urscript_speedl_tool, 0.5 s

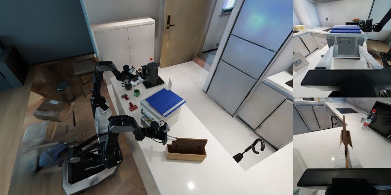R 189 855 467, 96 25 -9, -6 -12 -99, 10. L -68 772 981, 71 -5 -70, -70 0 -71, 76. Camera 1055, 0 70 71, 100 0 0

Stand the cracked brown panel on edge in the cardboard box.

speedl(in_tool([-0.023, -0.010, 0.006, -0.01, 0.01, -0.03]), a=5) # right
rq_move(255) # right
speedl(in_tool([0.000, 0.000, 0.000, 0.00, 0.00, 0.00]), a=5) # left
rq_move(168) # left
